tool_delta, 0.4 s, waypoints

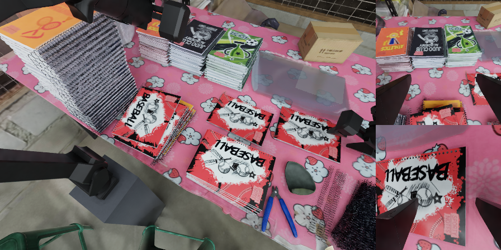R 474 482 243, -18 89 41, 83 36 -42, 77. L -58 218 411, 41 62 66, 85 -1 -52, 86. Camera 516, -1 85 52, 100 1 0

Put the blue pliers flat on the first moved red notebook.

R500504498500500500501 L500500500500500500500
